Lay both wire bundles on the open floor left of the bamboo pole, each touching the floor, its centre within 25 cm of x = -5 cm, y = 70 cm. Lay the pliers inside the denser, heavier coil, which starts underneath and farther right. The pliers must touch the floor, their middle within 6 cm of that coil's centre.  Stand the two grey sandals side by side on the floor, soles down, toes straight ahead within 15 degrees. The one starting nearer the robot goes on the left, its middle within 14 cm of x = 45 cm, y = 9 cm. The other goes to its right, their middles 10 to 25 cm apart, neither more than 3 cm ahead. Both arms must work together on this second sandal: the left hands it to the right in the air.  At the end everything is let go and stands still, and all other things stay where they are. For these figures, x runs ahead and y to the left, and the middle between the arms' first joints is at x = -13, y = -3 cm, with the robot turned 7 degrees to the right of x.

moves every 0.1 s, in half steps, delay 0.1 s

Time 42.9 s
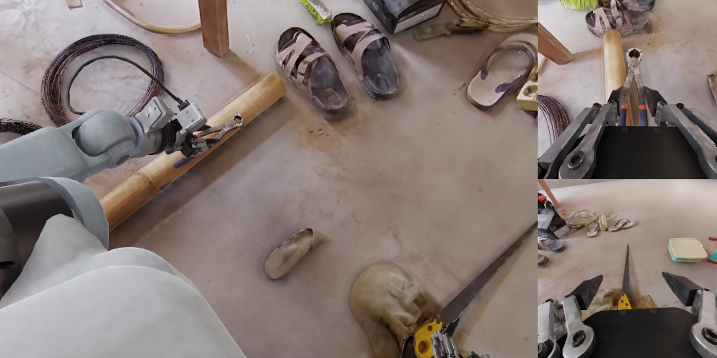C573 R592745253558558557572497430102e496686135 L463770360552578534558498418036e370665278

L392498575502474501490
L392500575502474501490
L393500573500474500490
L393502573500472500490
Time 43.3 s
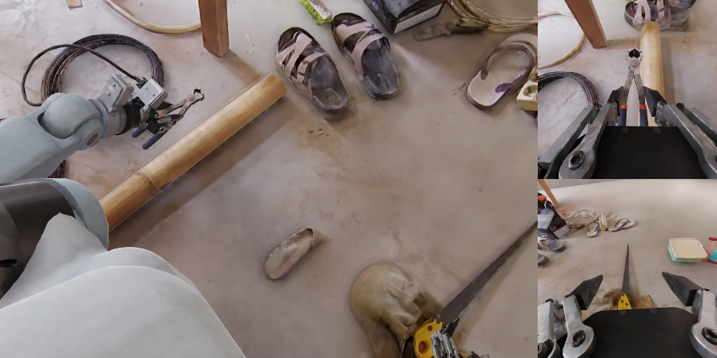C573 R592745253558558557572497430102e496686135 L442770374544579543572498430036e369664275

L390504573502466501490
L393506573502464501490
L394506574502462501490
L394506574503460500490
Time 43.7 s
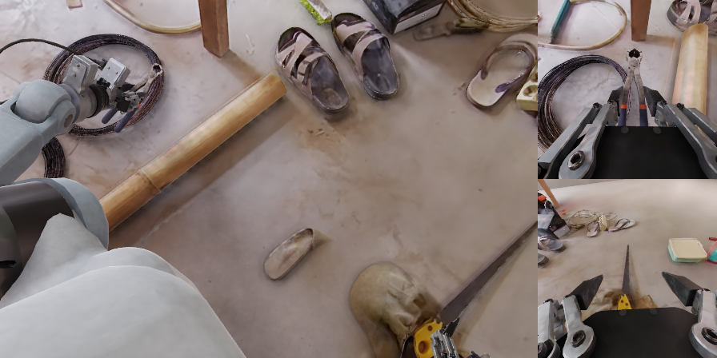C573 R592745253558558557572497430102e496686135 L421771387532579552586498449036e371666275

L408506564501466498490
L418506555500470500490
L445502540502480501490
L467498528503488500490
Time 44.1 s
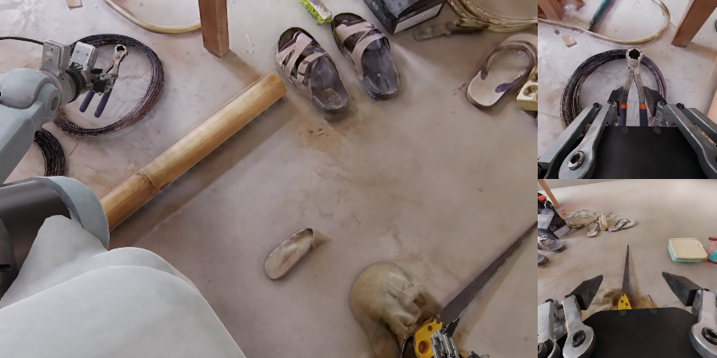C573 R592745253558558557572497430102e496686135 L403773398520579558595498470036e374671276

L487496516e497494513
L494494511e494492511
L498496506
hold
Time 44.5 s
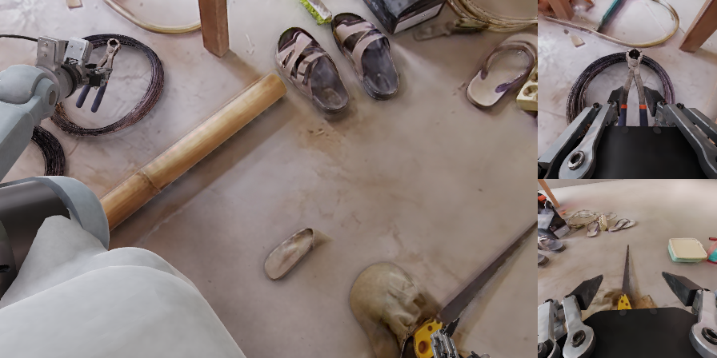C573 R592745253558558557572497430102e496686135 L401773401518579559596498474036e374671278

L497496503
L500496503
L500496503
L502496504
hold
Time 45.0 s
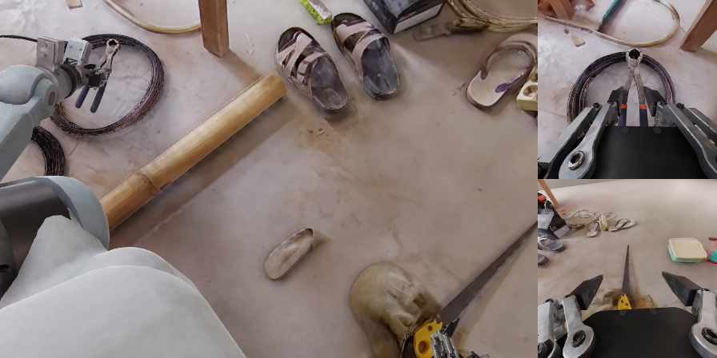C573 R592745253558558557572497430102e496686135 L400773401518578559596498474036e374671278

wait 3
L496508505
L492516507
L484538513
L478554518
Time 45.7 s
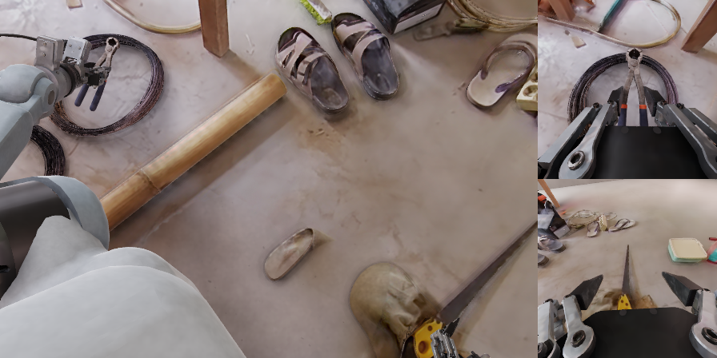C573 R592745253558558557572497430102e496686135 L399775402518578560596498473036e375672280

L478568515
L480574509
L490572502
L493566499
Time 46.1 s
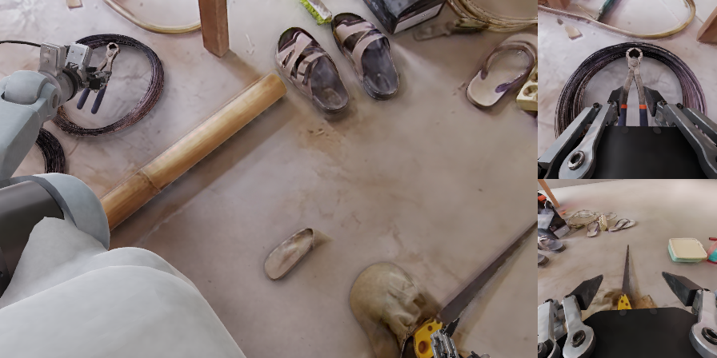C573 R592745253558558557572497430102e496686135 L396787406518578560596498473036e380676286

L497552497
L498542496
L498526499
L501516498
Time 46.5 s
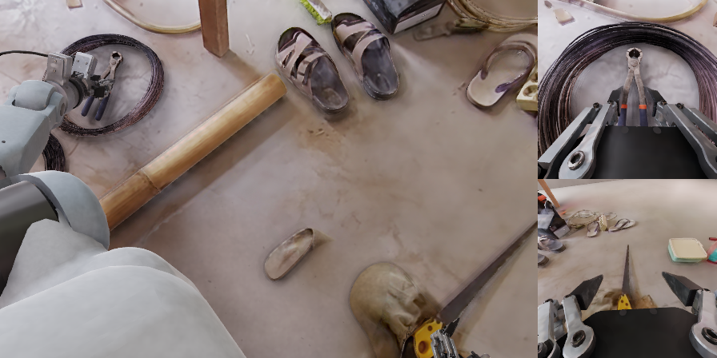C573 R592745253558558557572497430102e496686135 L396796406518578560596498473036e385680290

L500508500499500502525
L500504500500500500525
L500502500498500499523
L499506494497500500508
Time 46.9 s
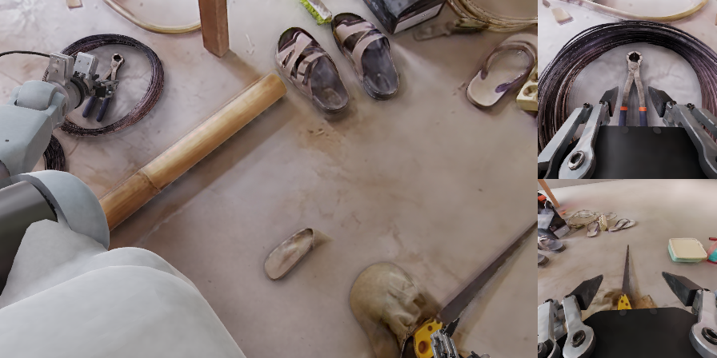C573 R592745253558558557572497430102e496686135 L396797406518578560596499473056e386680291

L499506494
L499506494
L499504494
L501504496
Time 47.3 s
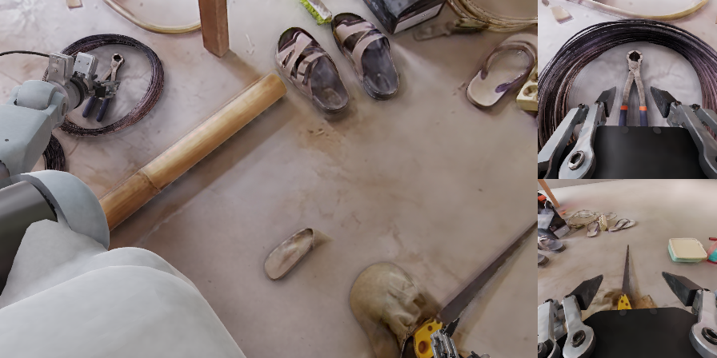C573 R592745253558558557572497430102e496686135 L396797406518578560596499473060e386680292

L500502497
hold
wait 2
L498492496
L498482490
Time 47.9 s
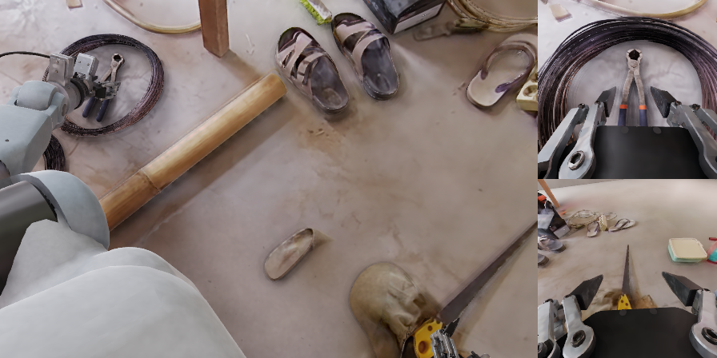C573 R592745253558558557572497430102e496686135 L396797406518579559596498473060e385680291

L493462479
L493444471
L509432463501504498500
L530430460503508500500
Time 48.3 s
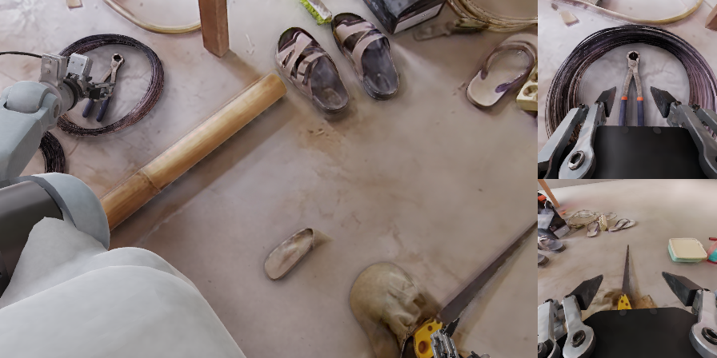C573 R592745253558558557572497430102e496686135 L395789401518579559596498473060e380676284

L564442462504512498500
L590454467503516497500
L614466476503520497500
L625472482504520498500
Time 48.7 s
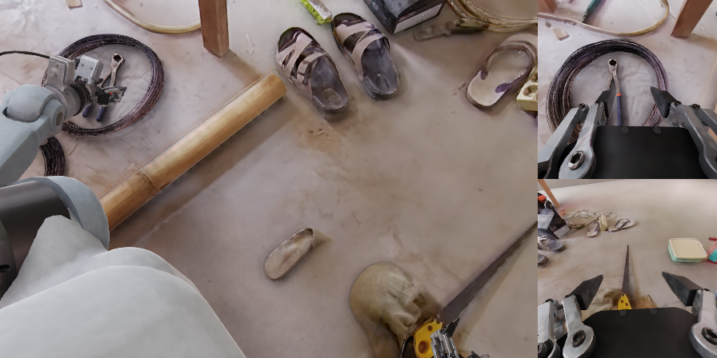C573 R592745253558558557572497430102e496686135 L408779394523578558594498465060e375672276

L631478484503520497500
L634476492504520495500
L632474501504520495500
L632474501503522497500
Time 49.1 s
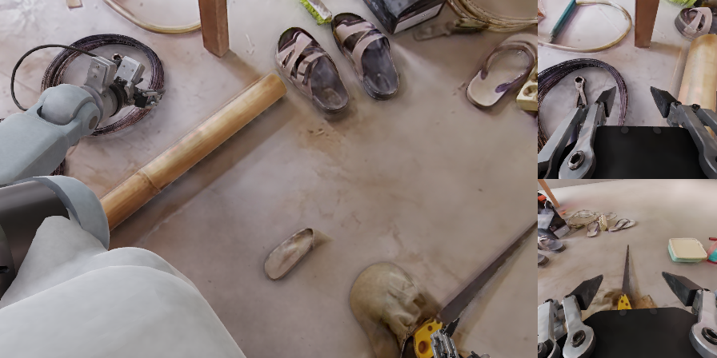C573 R592745253558558557572497430102e496686135 L433775391532576556588498453060e376673277

L631474505504520498500
L632476508504520498500
L633476509503520497500
L630474514504520495500
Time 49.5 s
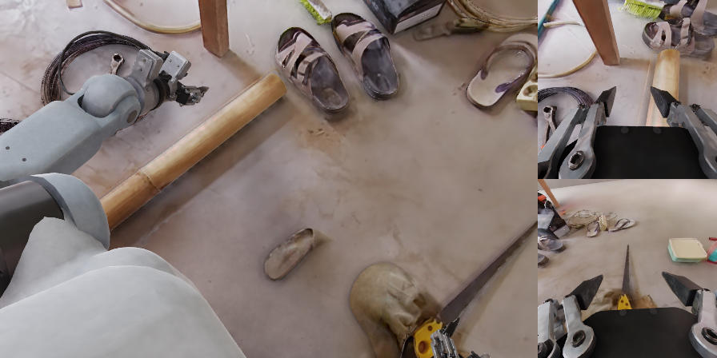C573 R592745253558558557572497430102e496686135 L458771392540575552581498441060e381677285

L630476514504518495500
L630478514503518497500e541512571
L627478520504518498500e544508579
L624480525503518500500
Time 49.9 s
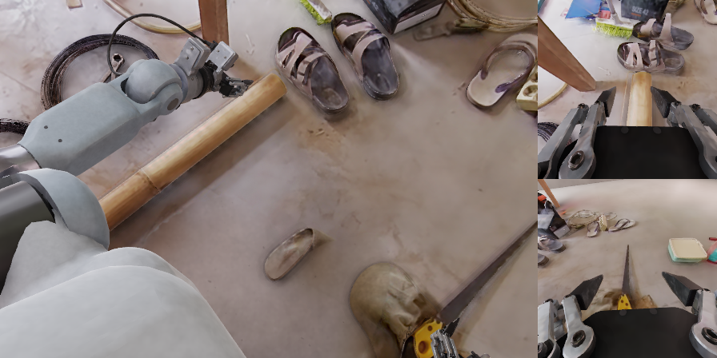C573 R592745253558558557572497430102e496686135 L484766395549573548572497431060e389681296

L616494524501516498500
L609500531503514497500
L582518529501510498500
L563526527501506498500e556506545
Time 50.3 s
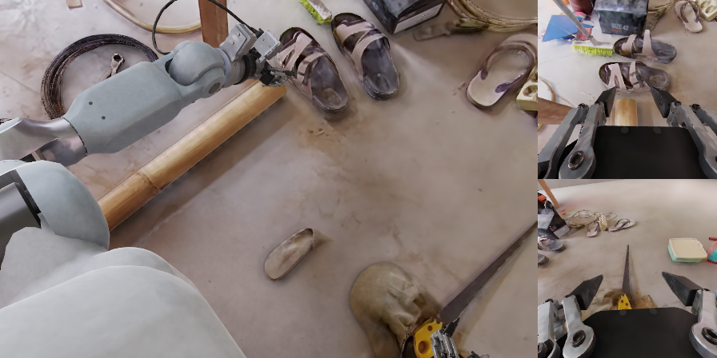C573 R592745253558558557572497430102e496686135 L507765400554572544564498423060e401684308

L535530518e536500532
L516526513
L504514508
L502504504
